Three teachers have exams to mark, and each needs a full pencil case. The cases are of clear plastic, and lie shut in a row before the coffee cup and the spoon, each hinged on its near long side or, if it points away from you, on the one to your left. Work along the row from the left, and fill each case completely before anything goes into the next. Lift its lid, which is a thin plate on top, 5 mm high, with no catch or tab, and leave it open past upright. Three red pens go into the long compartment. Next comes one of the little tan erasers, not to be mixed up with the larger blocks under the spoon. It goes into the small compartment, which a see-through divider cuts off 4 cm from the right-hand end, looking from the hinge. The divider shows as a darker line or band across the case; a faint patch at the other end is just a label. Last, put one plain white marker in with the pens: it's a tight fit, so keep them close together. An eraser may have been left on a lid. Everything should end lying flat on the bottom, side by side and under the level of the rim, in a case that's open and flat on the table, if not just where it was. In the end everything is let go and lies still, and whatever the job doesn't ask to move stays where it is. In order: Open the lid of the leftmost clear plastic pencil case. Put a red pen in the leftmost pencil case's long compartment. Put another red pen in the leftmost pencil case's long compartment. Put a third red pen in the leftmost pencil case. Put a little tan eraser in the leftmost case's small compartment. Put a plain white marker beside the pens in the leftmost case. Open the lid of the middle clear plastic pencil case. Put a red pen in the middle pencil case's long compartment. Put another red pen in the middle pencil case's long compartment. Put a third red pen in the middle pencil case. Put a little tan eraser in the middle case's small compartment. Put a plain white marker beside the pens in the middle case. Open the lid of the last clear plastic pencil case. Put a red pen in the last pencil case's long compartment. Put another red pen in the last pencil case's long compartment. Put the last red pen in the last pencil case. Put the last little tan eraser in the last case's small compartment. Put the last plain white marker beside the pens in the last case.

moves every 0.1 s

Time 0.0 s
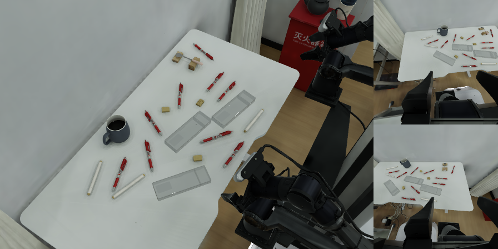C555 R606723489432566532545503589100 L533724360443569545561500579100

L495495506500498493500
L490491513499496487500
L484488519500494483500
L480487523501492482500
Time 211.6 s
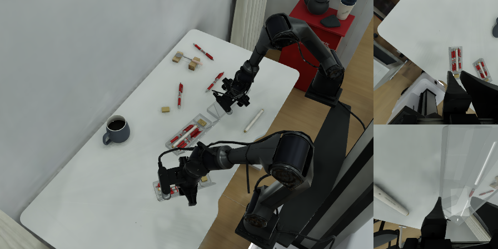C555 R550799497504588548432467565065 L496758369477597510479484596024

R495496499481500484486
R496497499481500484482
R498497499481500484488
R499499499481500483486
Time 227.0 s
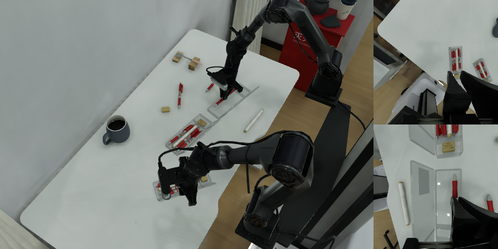C555 R540800495485595472430510571010 L496758369477597510479484596024

hold
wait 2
R498502497497500498491
R495505494495499496491
R494507495496499496491
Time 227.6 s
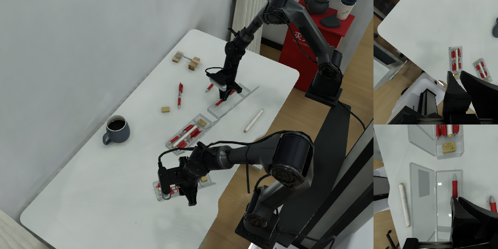C555 R539801494487594470431513571010 L496758369477597510479484596024

R495508498498499498491
R497509500
R497509500
R496509501
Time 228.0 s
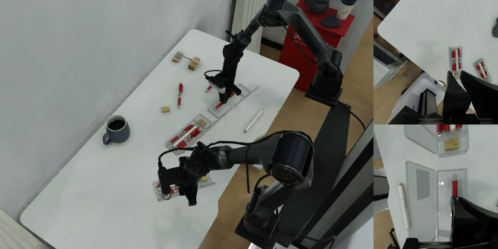C555 R539804493489594468431516571010 L496758369477597510479484596024

R494508502
R494506502
R494506502
R494506503
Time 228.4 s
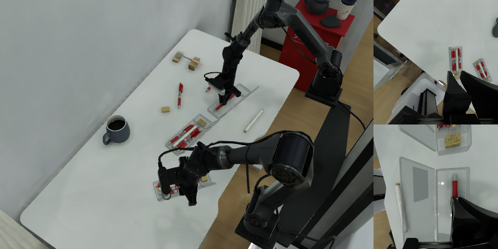C555 R539807493489594468431516571010 L496758369477597510479484596024

R494504503
R494503502
R496503502
R496503502
R497503502
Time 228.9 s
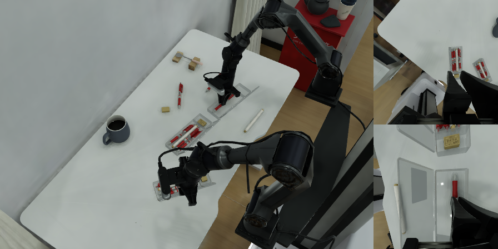C555 R538807493489594468431516570010 L496758369477597510479484596024

R497503502
R498502502
R498502502
R499502501
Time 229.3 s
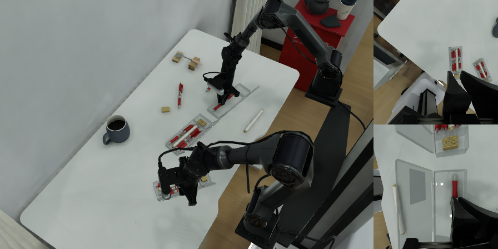C555 R538807493488594468431515570010 L496758369477597510479484596024

R500502501
hold
R501501500
R502501500
R502501500
hold
R502501500
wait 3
R501501500500500500514
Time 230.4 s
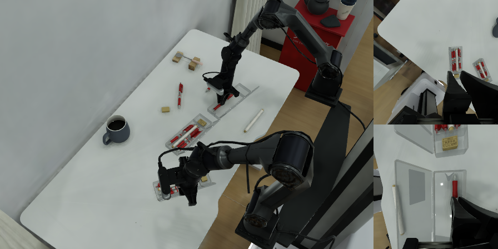C555 R537807493488594468431515570011 L496758369477597510479484596024

R501501500500500500508
hold
R499498501
R499498500
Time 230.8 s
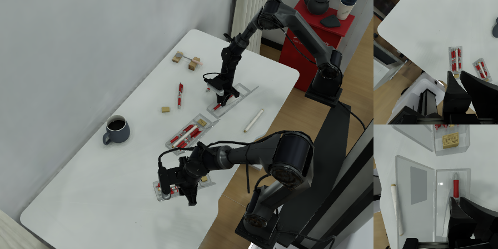C555 R538808493488594468431515570018 L496758369477597510479484596024

R499498500
R499498500
R500493501
R501489503499501500500
R502480504
R503472505
R500464511502498500500
R496460517505497500500
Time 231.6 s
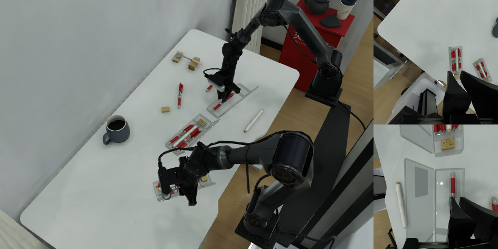C555 R538804495488594469431515571018 L496758369477597510479484596024

R494469527509494499507
R491479536512493498507
R489486543514492497510
R490490543515492497506
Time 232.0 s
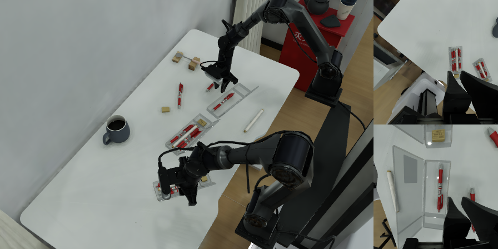C555 R535798507493598482425507566028 L496758369477597510479484596024

R494493531510494497500
R496496526508495497500
R496497524508496497500
R496496524508496498500
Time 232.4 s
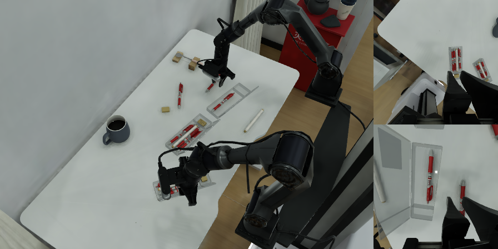C555 R534799515497600491421503561029 L496758369477597510479484596024

R497495520507497498500
R497496517505498499500
R497497514504499499500
R497497513503499499500
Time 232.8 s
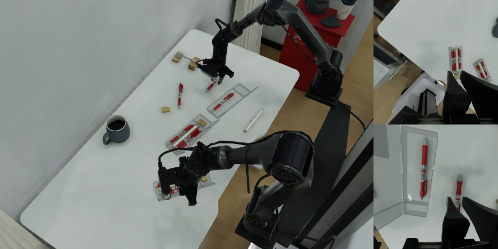C555 R533800519498600496419501559029 L496758369477597510479484596024

R497497512503499499500
R497497512503499499500
R497496512503499499500
R497495511503499499500
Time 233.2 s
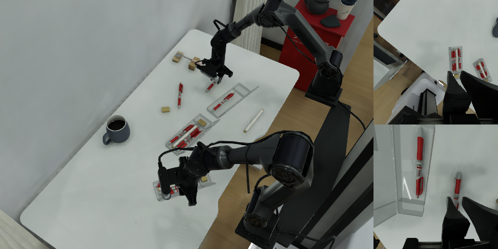C555 R533802522500600499418500558029 L496758369477597510479484596024

R498494508
R499493506
R499492505
R498491504
R498491504
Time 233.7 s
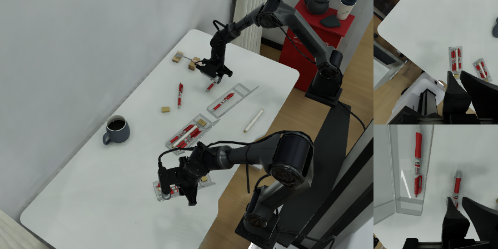C555 R533803522500600500418500557029 L496758369477597510479484596024

R498492504
R498492504
R498493503
R498494502
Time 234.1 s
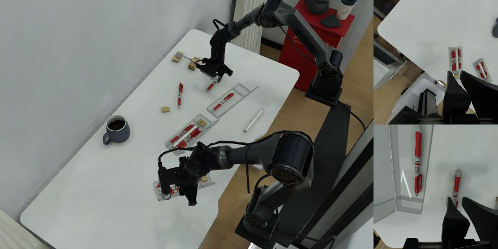C555 R533802523501600500418501557029 L496758369477597510479484596024

R498496502
R498498501
hold
hold
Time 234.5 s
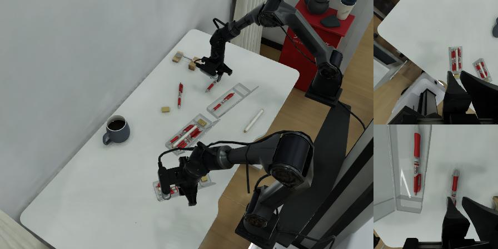C555 R532801523500600500418500557029 L496758369477597510479484596024

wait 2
R499513503
R498527507500500501500
R499528507
R501525504
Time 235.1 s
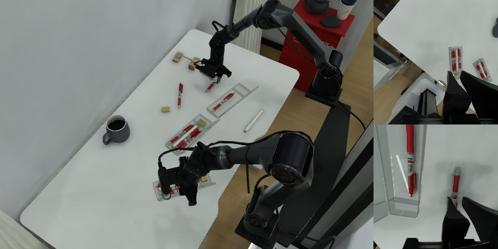C555 R532806525501600500419500558029 L496758369477597510479484596024

R500516501
R499510500
R499508500
R500508500
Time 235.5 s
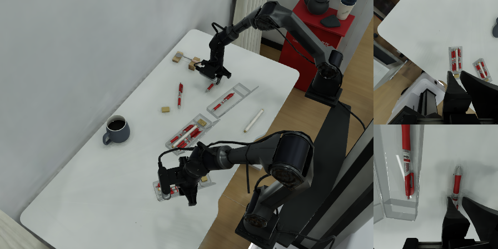C555 R532808526500600500419500558029 L496758369477597510479484596024

R500508500
R500508500
R500507499500499500471
R501507499500499500471
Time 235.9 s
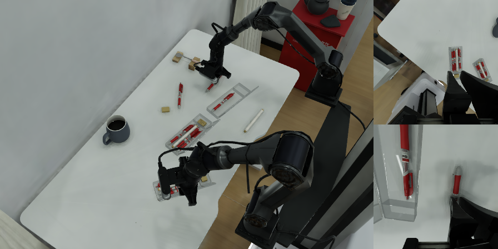C555 R532808526500600500419500558013 L496758369477597510479484596024

R501506499500499500485
R501506499500499500491
R501506499500499500491
R501506499500499500491
R503492492499500499491
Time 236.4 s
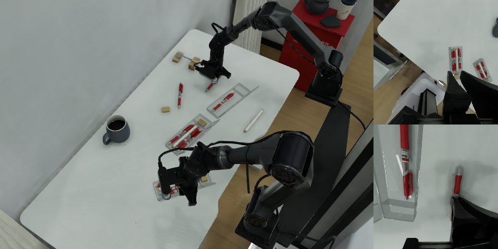C555 R532808526500600500418500558010 L496758369477597510479484596024

R504478486
R509474475496503497491
R510470467495505496491
R512474460493507494491
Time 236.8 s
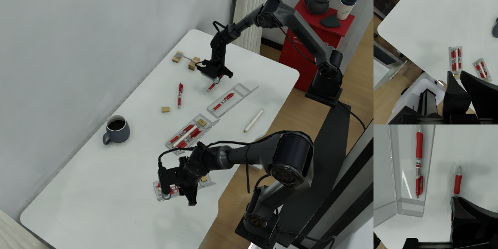C555 R534803520502600498419502559010 L496758369477597510479484596024

R515479456492508492491
R516484454492509491491
R517486455492509491491
R512488466494507494491
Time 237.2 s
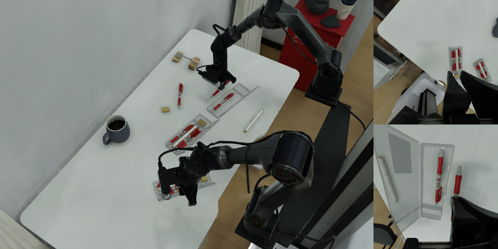C555 R538800508509599491424513564010 L496758369477597510479484596024

R511490470495506495491
R510491472495506495491
R511491473495506494491
R509491476496505495491
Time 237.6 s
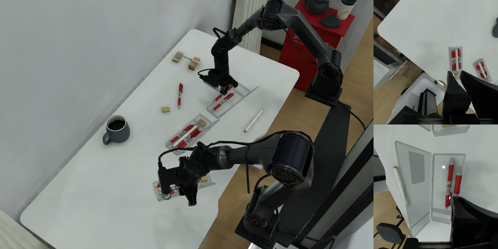C555 R541800501513598487428519567010 L496758369477597510479484596024

R508493480497504496491
R507495483497503497491
R506496484497503497491
R506497485497503497491
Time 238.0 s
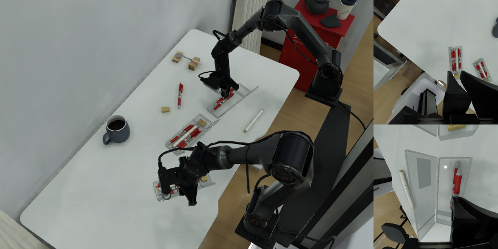C555 R542800497515598485430521568010 L496758369477597510479484596024

R506498485497503497491
R507499485497503496491
R507500486497503496491
R507499488498502496491
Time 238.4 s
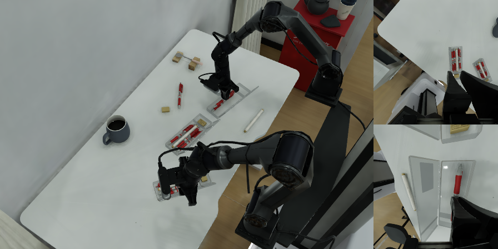C555 R542801495515597483431523569010 L496758369477597510479484596024

R506497491498501497491
R506496492498501497491
R506496493498501497491
R506496493498502497491
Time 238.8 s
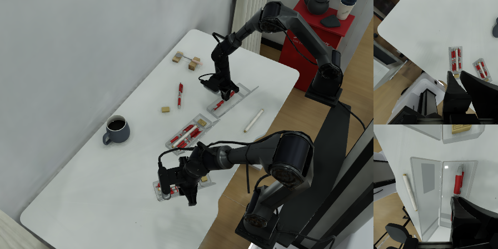C555 R542801494517597483432524569010 L496758369477597510479484596024

R505497494
R503497496
R501497498
R499498499
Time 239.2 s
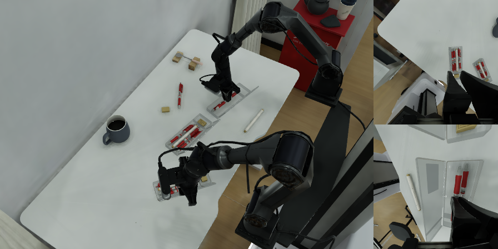C555 R544801493519596481433527570010 L496758369477597510479484596024

R499498500
R498498500
R499498501
R499499500
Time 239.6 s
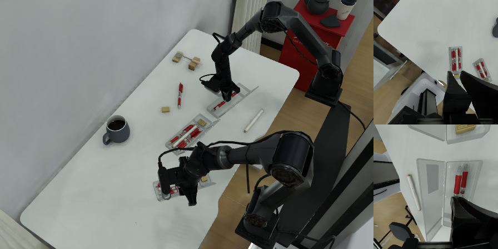C555 R544800493518596481433526570010 L496758369477597510479484596024

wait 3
R502504500
R503507499
R501509499
R498512500501500502491
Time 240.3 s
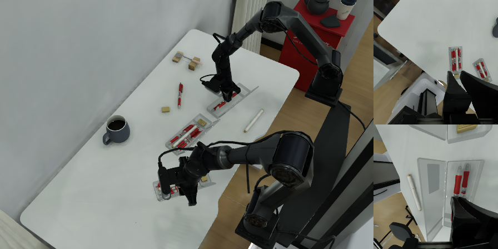C555 R544800493518596481434526570010 L496758369477597510479484596024

R498518501
R499523501
R500521500
R499518501
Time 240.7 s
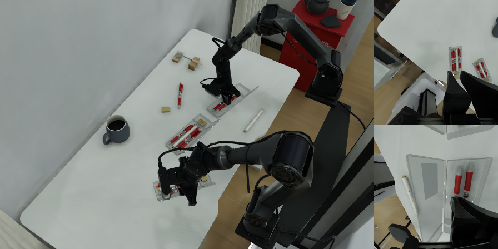C555 R544805492518597481434526571010 L496758369477597510478484596024

R497511501
R496507502
R490505509
R486504515
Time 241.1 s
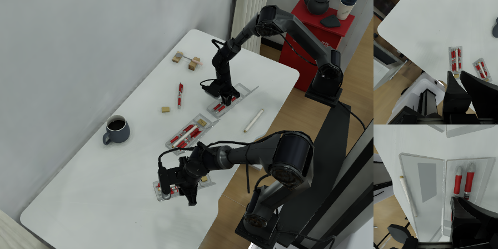C555 R544807492518597481434526571010 L496758369477597510478484596024

R488503514
R495503511
R499504507
R500504506
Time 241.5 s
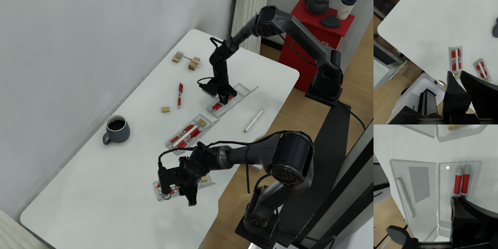C555 R541807494517597481434525571010 L496758369477597510478484596024

R500504506
R504504501
R507503496
R509503493
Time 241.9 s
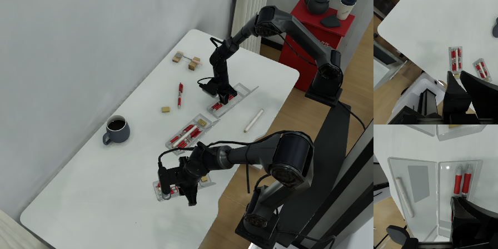C555 R541807495517597481434525571010 L496758369477597510478484596024

R510503492
R508502491
R508502490
R506502492
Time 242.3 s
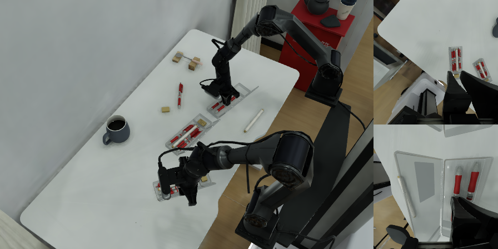C555 R544807493517597482433525570010 L496758369477597510478484596024

R506502491
R507502490
R506502491
R504502493
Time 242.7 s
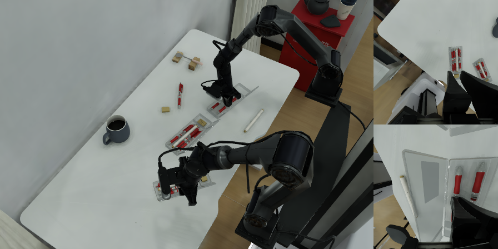C555 R545807492517597482433525570010 L496758369477597510478484596024

R503501495
R503501495
R503502495
R502501496
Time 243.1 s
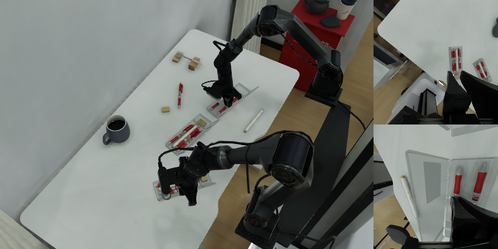C555 R545807491517597482433525570010 L496758369477597510478484596024

R501501497
R501501498
hold
hold
hold
